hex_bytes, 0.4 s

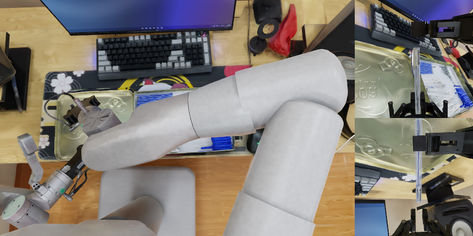R -267 606 178, -56 72 42, -71 -16 -68, 12. L -226 691 108, 53 33 78, 73 -65 -22, 8. Camera 768, -1 97 23, 100 1 0

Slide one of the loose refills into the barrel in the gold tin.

7F27E28097DD7EB7A2D2E800800800800800800FFF
